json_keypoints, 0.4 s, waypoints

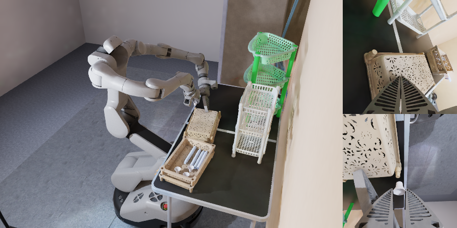R 409 334 98, 2 64 -77, -100 4 1, 29. L 504 297 64, 33 -73 -60, -23 -68 70, 0. Camera 886 -1462 1253, -28 77 -56, 94 34 0
{"right": {"points": [407.2, 256.9, 189.7, 433.8, 332.9, 97.4, 384.5, 334.8, 97.9]}, "left": {"points": [464.2, 384.0, 136.1, 501.4, 290.1, 70.5, 506.0, 303.8, 56.6]}}

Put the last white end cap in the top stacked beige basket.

{"right": {"points": [410.0, 256.3, 193.4, 434.4, 332.3, 101.2, 391.2, 334.2, 101.5]}, "left": {"points": [461.1, 388.3, 128.7, 497.7, 296.0, 60.7, 502.0, 310.0, 47.0]}}
